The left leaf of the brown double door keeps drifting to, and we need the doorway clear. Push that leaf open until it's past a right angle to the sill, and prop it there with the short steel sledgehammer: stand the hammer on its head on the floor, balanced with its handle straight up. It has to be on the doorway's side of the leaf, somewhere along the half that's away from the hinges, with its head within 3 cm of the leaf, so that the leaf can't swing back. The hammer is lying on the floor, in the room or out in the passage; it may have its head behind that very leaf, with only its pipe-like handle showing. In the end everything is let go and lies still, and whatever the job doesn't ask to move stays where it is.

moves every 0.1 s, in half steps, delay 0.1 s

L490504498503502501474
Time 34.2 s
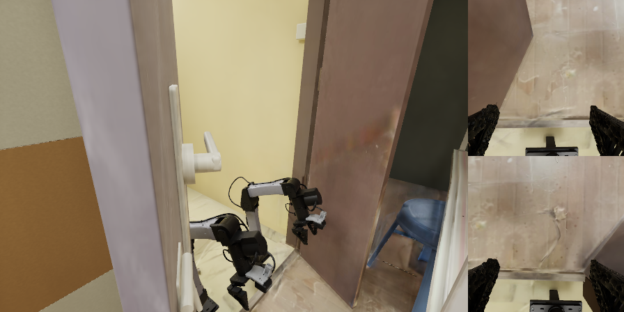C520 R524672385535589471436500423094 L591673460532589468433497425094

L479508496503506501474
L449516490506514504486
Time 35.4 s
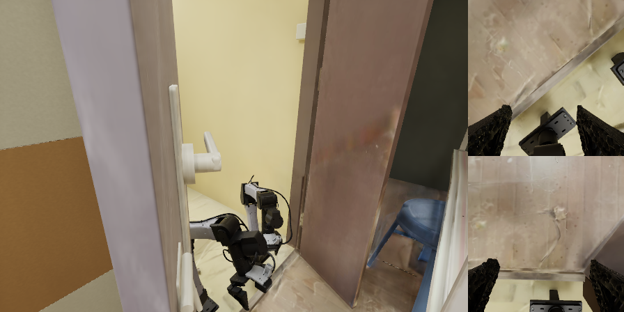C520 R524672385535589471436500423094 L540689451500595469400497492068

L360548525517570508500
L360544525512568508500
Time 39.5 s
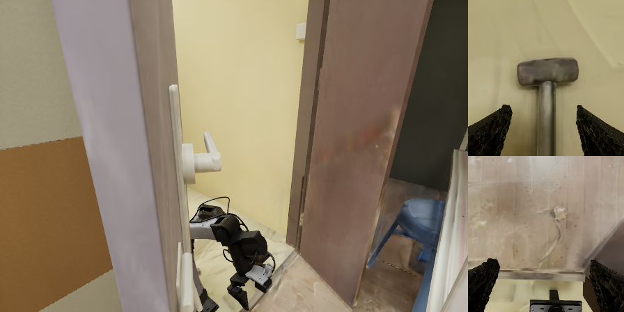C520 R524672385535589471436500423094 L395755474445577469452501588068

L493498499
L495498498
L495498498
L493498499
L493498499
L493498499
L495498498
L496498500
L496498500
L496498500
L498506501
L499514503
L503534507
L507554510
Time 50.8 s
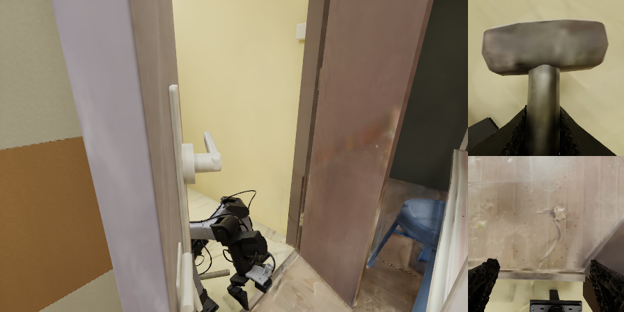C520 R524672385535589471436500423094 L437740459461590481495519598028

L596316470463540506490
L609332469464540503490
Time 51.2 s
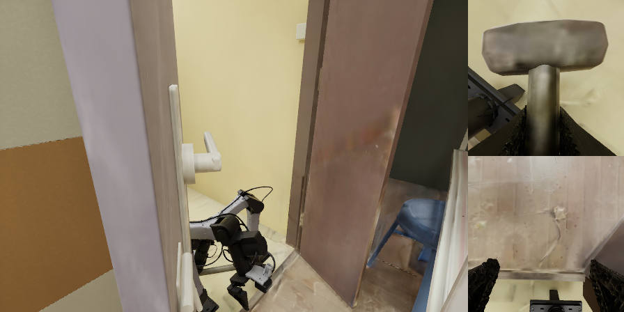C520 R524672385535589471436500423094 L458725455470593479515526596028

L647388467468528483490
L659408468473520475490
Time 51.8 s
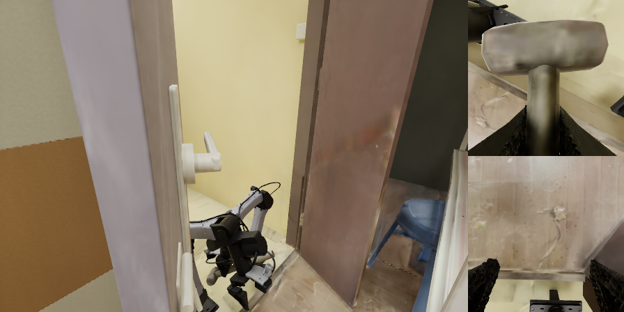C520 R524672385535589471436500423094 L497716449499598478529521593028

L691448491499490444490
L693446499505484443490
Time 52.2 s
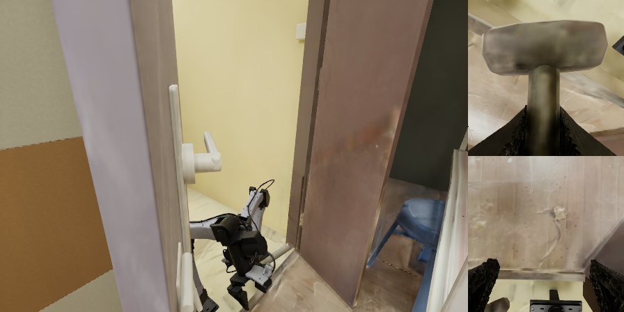C520 R524672385535589471436500423094 L522716446522596484524511597028

L695442514521474434490
L693436514521472434490
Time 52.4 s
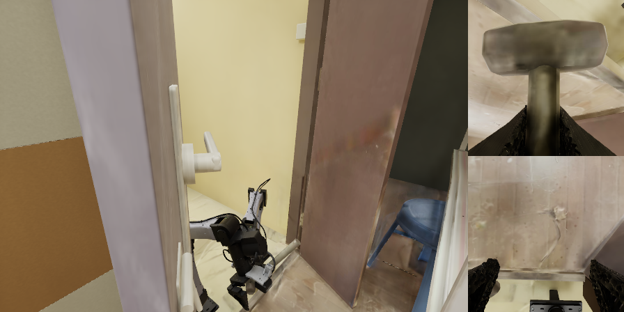C520 R524672385535589471436500423094 L538716446537593494513501599028

L694430518523472433490
L695426520522470431490
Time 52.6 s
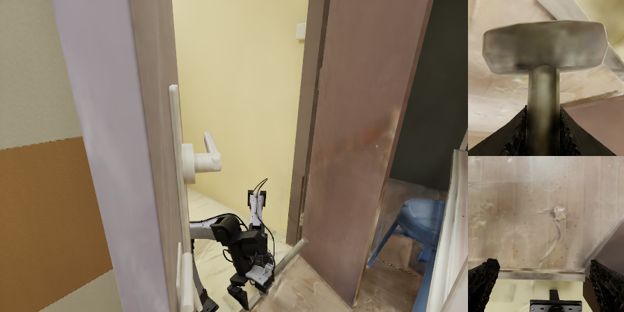C520 R524672385535589471436500423094 L551716446547588505502494600028

L696422517519470430490
L695416515516470429490
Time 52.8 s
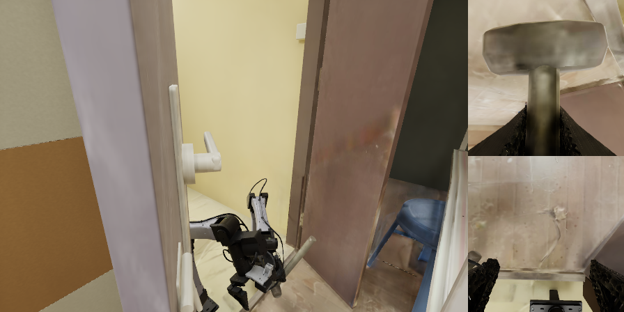C520 R524672385535589471436500423094 L564717446553583516490488599028

L697408515515470425490
L695402515514470424490
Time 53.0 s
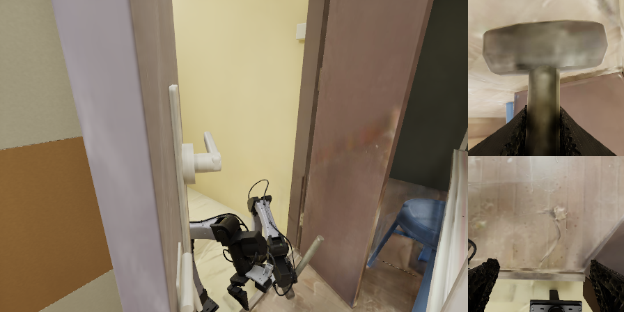C520 R524672385535589471436500423094 L577718446558578524478486597028

L694398516515470421490
L679394518513472422490
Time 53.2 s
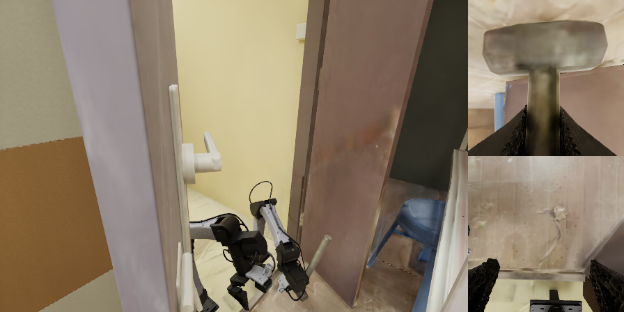C520 R524672385535589471436500423094 L590719446562572531467488594028

L665388520514474424490
L639382521514478428490
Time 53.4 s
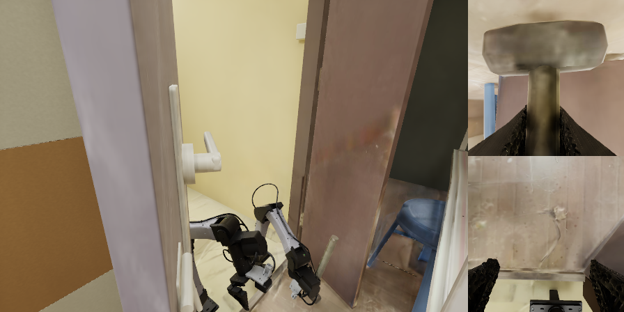C520 R524672385535589471436500423094 L601720445565566537458490590028

L620376523515480430490
L591374523515486436490
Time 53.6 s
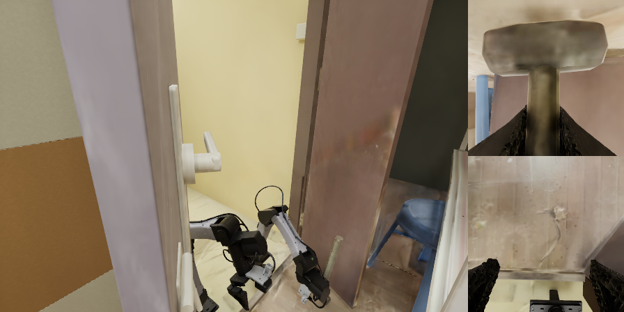C520 R524672385535589471436500423094 L610722445567562541453493588028

L572370525517488440490
L555368526518490446490
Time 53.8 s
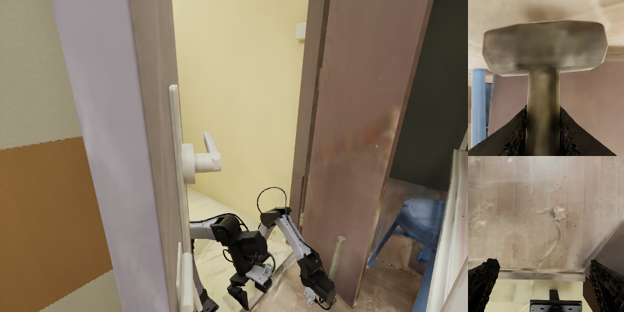C520 R524672385535589471436500423094 L614722445569559542451496587028

L546368525517492449490
L541366528517492451490
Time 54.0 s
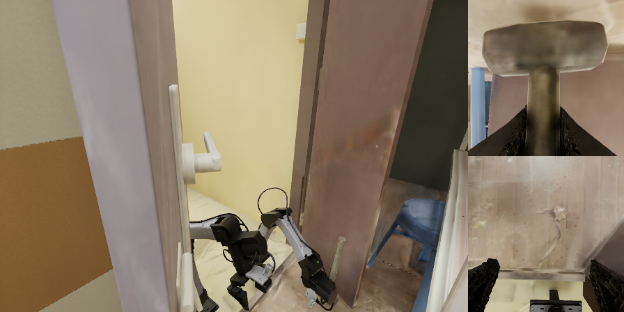C520 R524672385535589471436500423094 L616722445569558543450496587028

L539366529517492451490
L537366529517492451490
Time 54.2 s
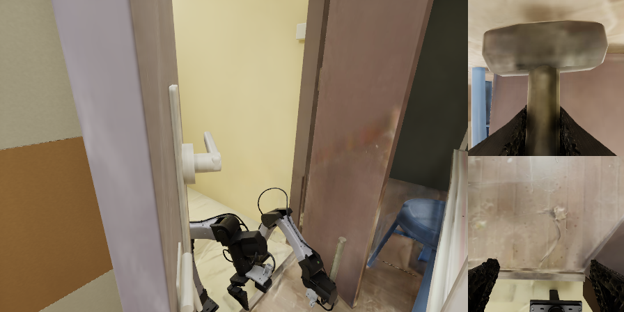C520 R524672385535589471436500423094 L616722445569558543450496587028

L537368529515492451490
L537368529515492451490
L537368529515492451490
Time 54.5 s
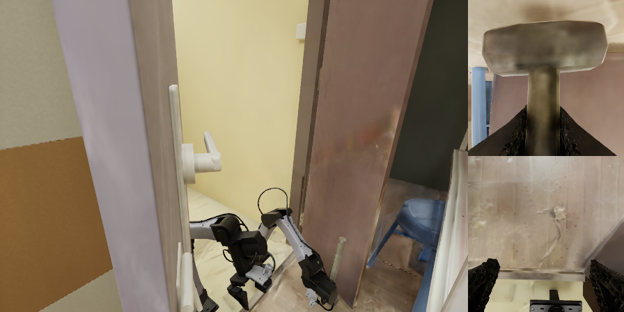C520 R524672385535589471436500423094 L616722445570558543451496587028

L537368529515492451490
L537368529516490453490
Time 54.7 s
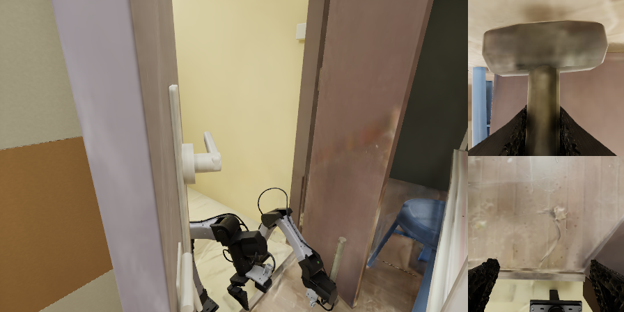C520 R524672385535589471436500423094 L616722444570558542451496587028

L536368532516490453490
L535392539522492462490
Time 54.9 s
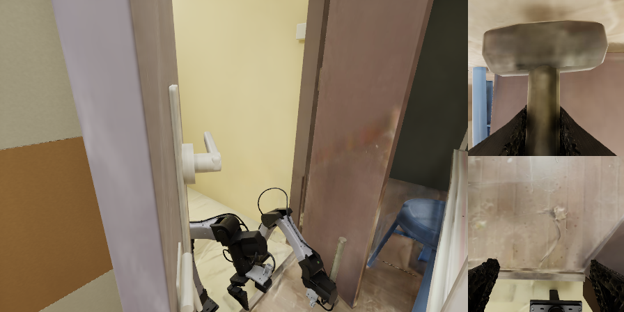C520 R524672385535589471436500423094 L616722444570558542451496587028

L534420546529492472490
L549418550529488472490
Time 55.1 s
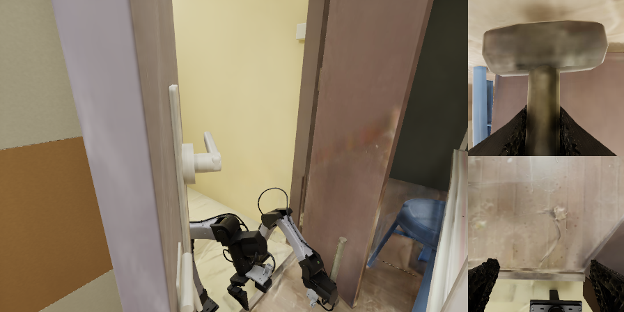C520 R524672385535589471436500423094 L616723444570558542451496587028

L564410550528486470490
L584392550522482466490
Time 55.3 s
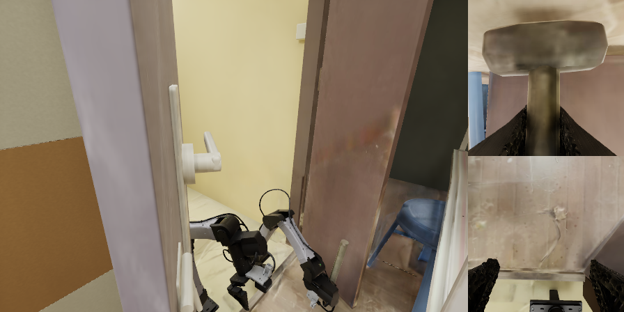C520 R524672385535589471436500423094 L618726446567558546449491586028

L596372549518478461490
L603366553520476461490
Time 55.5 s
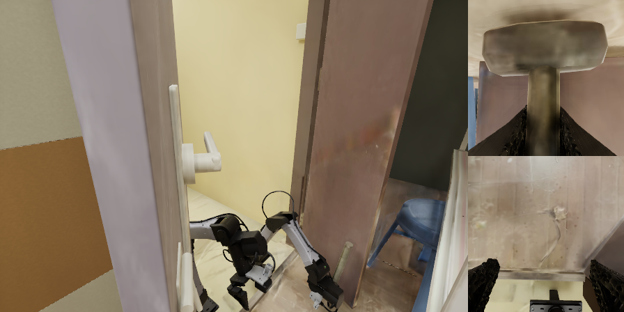C520 R524672385535589471436500423094 L622728448565559549446490584028

L598370561523476463490
L590376574527476466490
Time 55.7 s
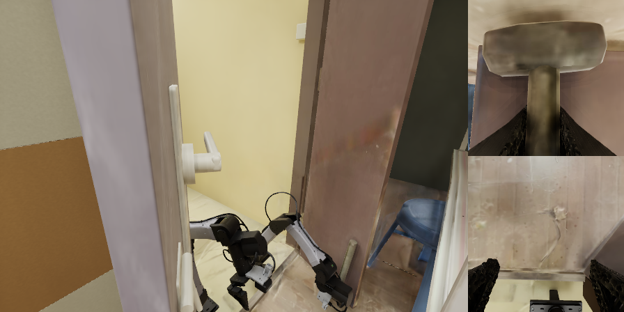C520 R524672385535589471436500423094 L628727448564558550442493581028

L589374587527474468490
L588372594528472470490
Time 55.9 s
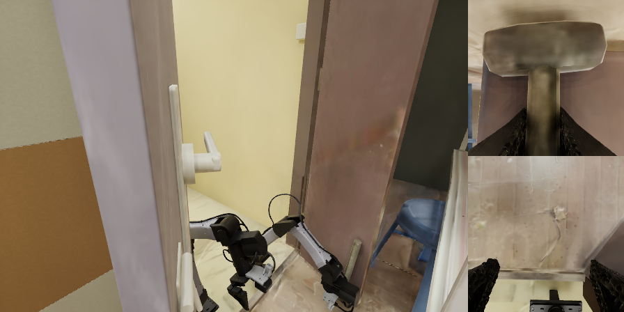C520 R524672385535589471436500423094 L633727449562558553439493579028

L587370597530472469490
L582370599531472471490
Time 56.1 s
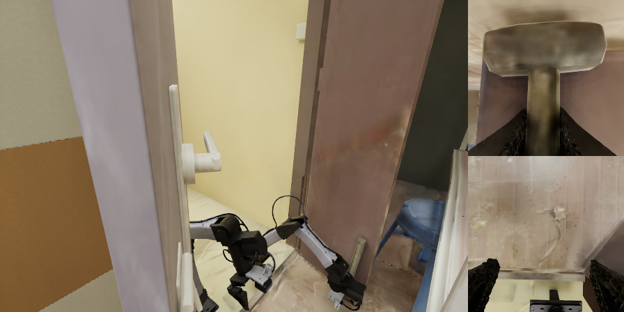C520 R524672385535589471436500423094 L641728453558558557434493575028

L574372603531472471490
L568372603532474473490
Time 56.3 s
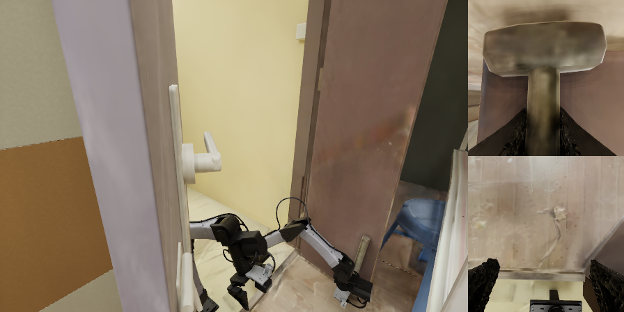C520 R524672385535589471436500423094 L647728457555558560429493571028

L562372604532474473490
L554370601532476475490
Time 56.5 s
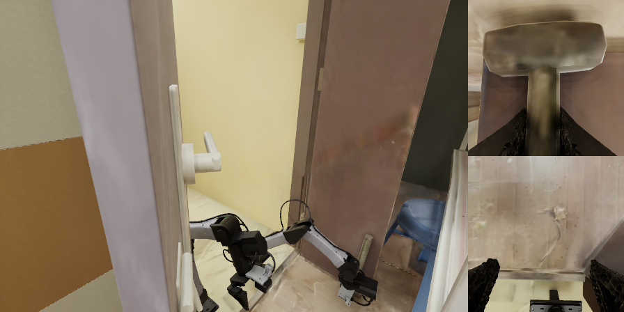C520 R524672385535589471436500423094 L651730461551558563426493567028

L548368597532476475490
L539368592532478475490
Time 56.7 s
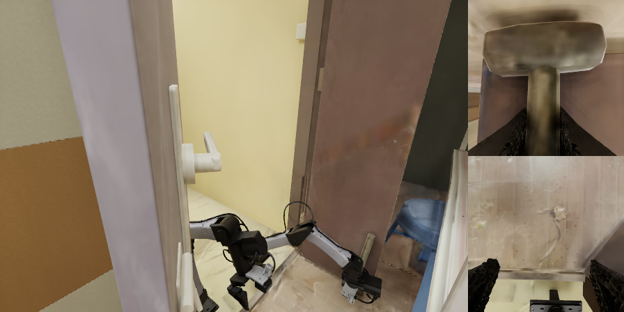C520 R524672385535589471436500423094 L655731464548558566423492564028

L532366586532480475490
L525366581532482475490
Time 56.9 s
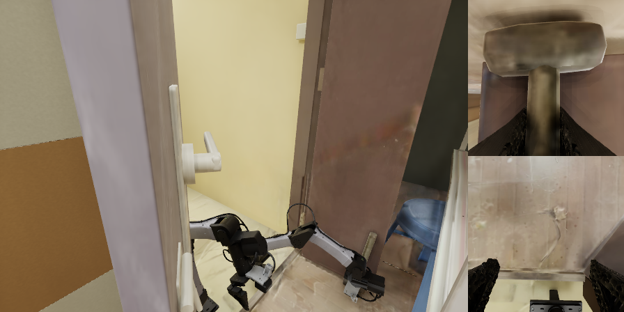C520 R524672385535589471436500423094 L658731467545558567421491561028

L521364576532484475490
L516362570532486473490
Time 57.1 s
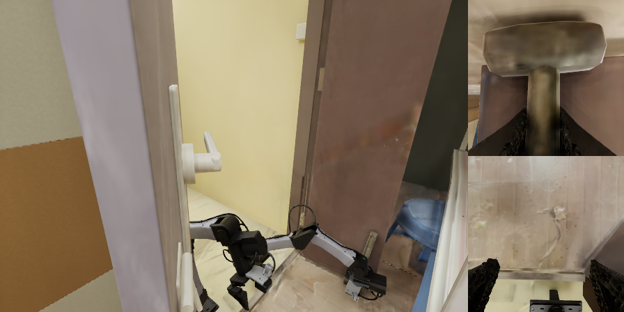C520 R524672385535589471436500423094 L659732469544558569420491559028

L514358566532488473490
L507372556530492474490
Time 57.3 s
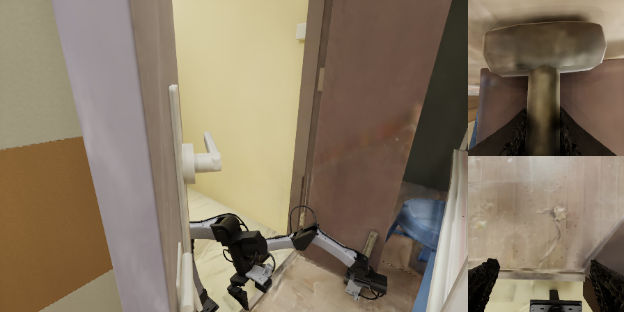C520 R524672385535589471436500423094 L660733471542558569419490558028

L505386546528496474490
L497418538522500481490
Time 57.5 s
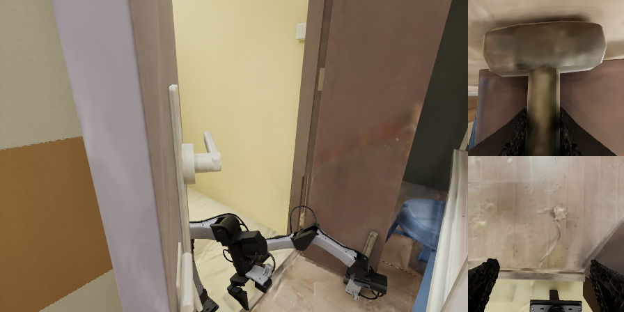C520 R524672385535589471436500423094 L660733471542558570419490557028

L491450533517502488490
L485486531510502498490
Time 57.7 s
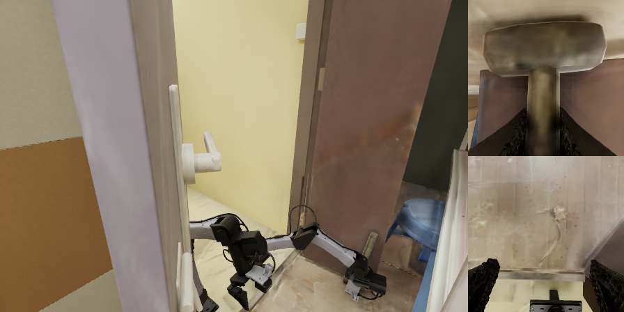C520 R524672385535589471436500423094 L660733471543557570419490558028

L479522527504500509490
L469548525501498517490
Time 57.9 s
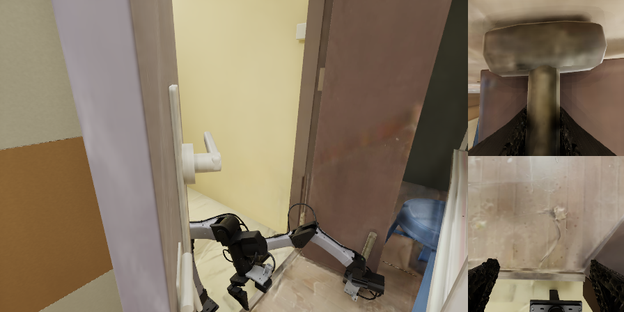C520 R524672385535589471436500423094 L659733471546556569421490560028

L460574524497496528490
L459574525497496528490
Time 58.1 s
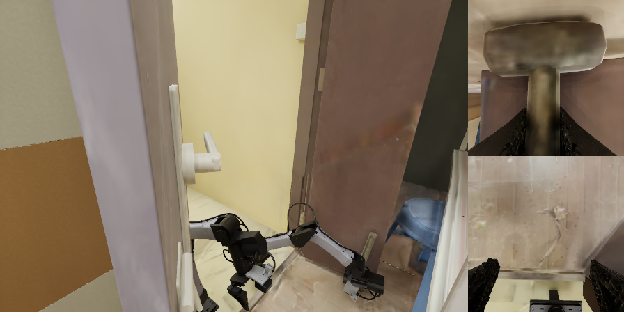C520 R524672385535589471436500423094 L659733471546556569421490561028

L461572526497496528490
L461570526499496527490
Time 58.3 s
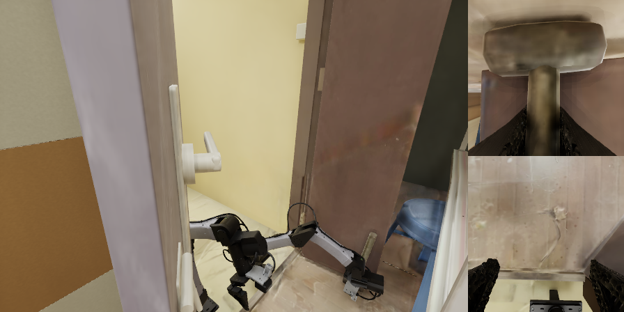C520 R524672385535589471436500423094 L659733471546556569421490561028

L461570526499494527490
L459570527499494527490
L461570526498494525490
L463570525498494525490
L463570525498494525490
L463570525498494525490
L463570525498494525490
L463570525498494525490
L463570525498494525490
L461570526498494525490
L468548525501496522490
L472528526506498517490
L475520527507500516490
L476514524507500516490
L475514527507500516540
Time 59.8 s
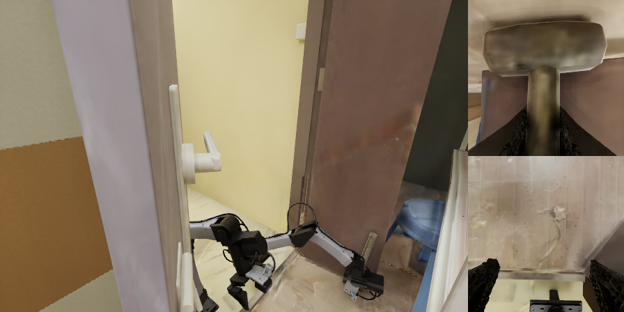C520 R524672385535589471436500423094 L659733471546556569421490561028

L475514527507498515540
L477514526507498515535
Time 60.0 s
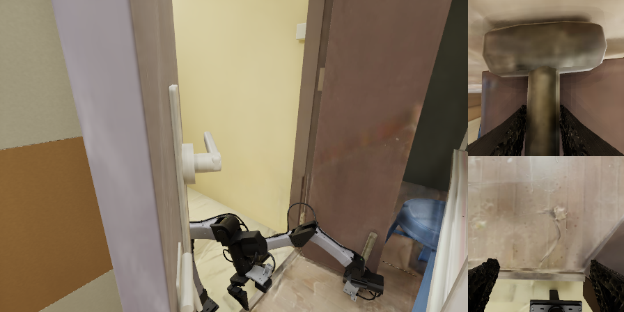C520 R524672385535589471436500423094 L659734471546556569422489561050

L480506524506498513505
L479506522506498513500
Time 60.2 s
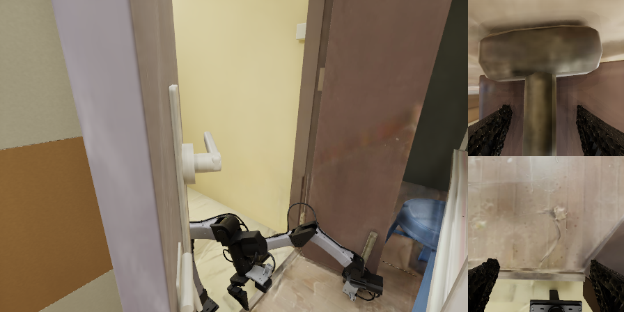C520 R524672385535589471436500423094 L659734471546556569422488561069

L479506522506498513500
L479504522506498513500
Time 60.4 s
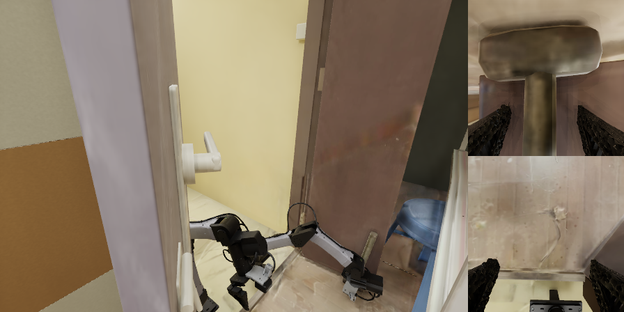C520 R524672385535589471436500423094 L659734471546556569422488561070

L479506522506498513500
L477500517506500513500
L472494510508500512500
L459488492508500512500
L447480475508500512500
L432472456501496508500
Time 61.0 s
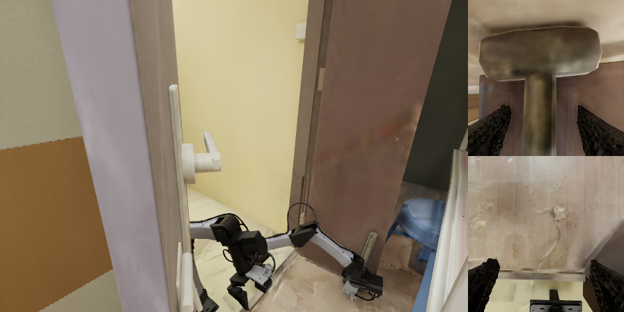C520 R524672385535589471436500423094 L658734470546556569421489561070

L423464440495494504500
L422468454472478491500
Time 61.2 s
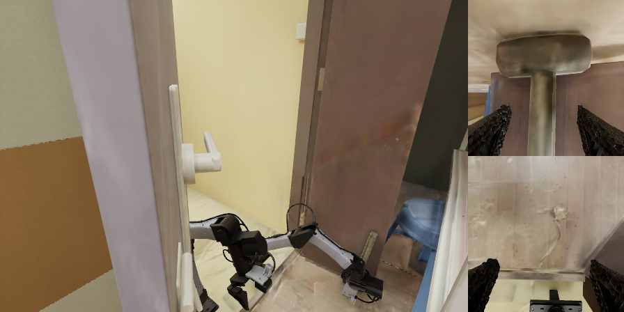C520 R524672385535589471436500423094 L655732465547556568421492561070

L423476475451464478500
L423466499432450471500
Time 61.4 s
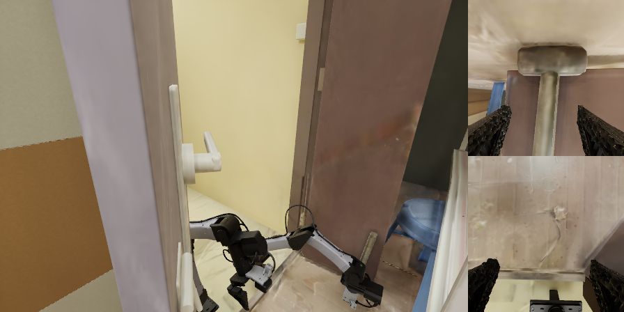C520 R524672385535589471436500423094 L651731458548559565420500559070

L421446509423442464500
L424428506416436459500
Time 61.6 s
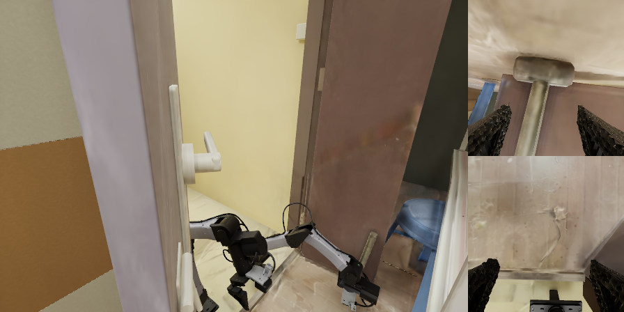C520 R524672385535589471436500423094 L646731458545565561414513549070

L423428504413432458500
L419438506413430462500
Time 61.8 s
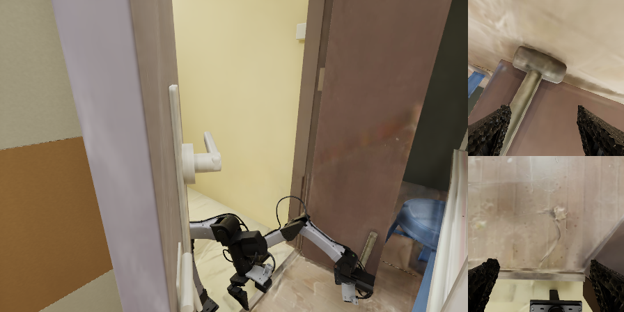C520 R524672385535589471436500423094 L643727457544570556411527537070

L416444509412430465500
L415446510411428468500
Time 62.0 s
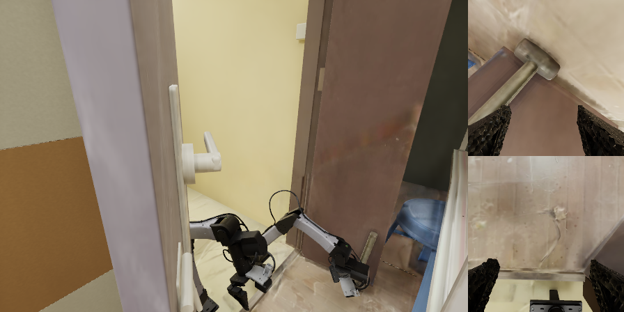C520 R524672385535589471436500423094 L636721457544577546411545510070

L415444512410426470500
L419442510407426474500
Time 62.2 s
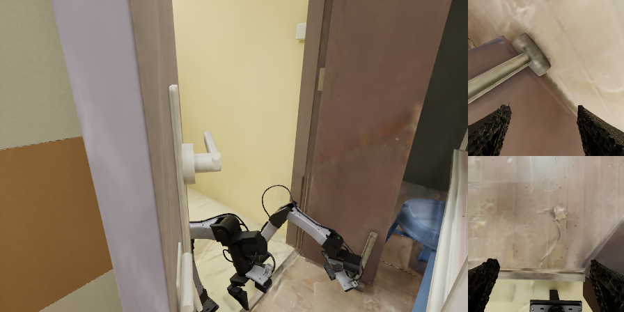C520 R524672385535589471436500423094 L630717458544582537416552486070

L420442512406426476500
L418446513405426479500
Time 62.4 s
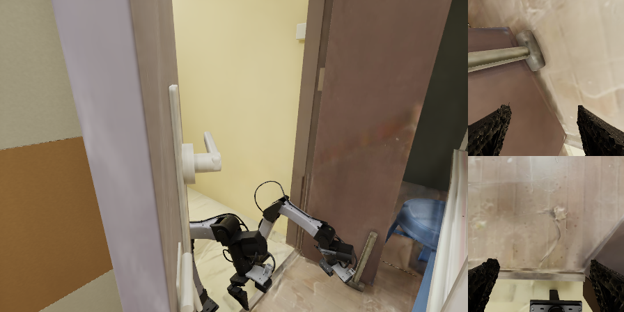C520 R524672385535589471436500423094 L625712458545585526424552461070

L419446510406428481500
L426452507410434485500
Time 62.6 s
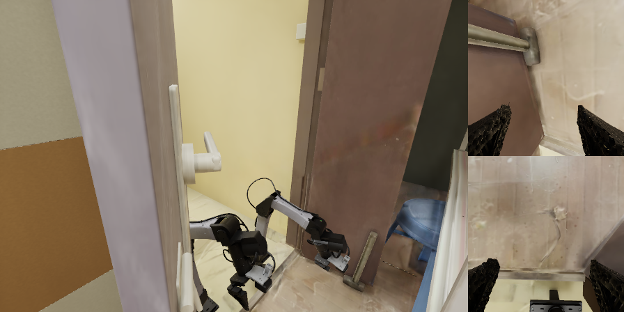C520 R524672385535589471436500423094 L620709459547586518433548443070

L434458505416440489500
L444468503427452493500
